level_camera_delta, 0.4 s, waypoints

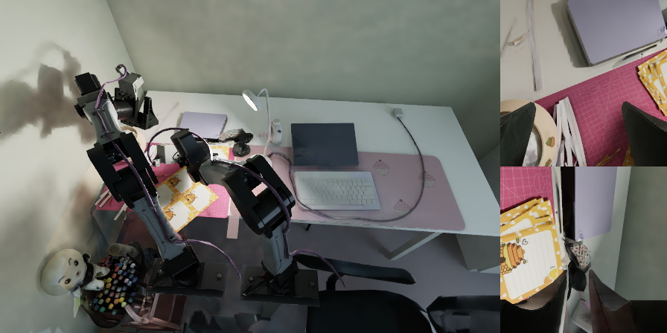R -163 739 578, -29 55 78, 3 -81 58, 19. L -347 669 647, 39 58 72, 90 -6 -44, 81. Camera 856, 1 83 56, 100 -1 0

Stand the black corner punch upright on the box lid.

R596442377464521510501 L642547501487525524501
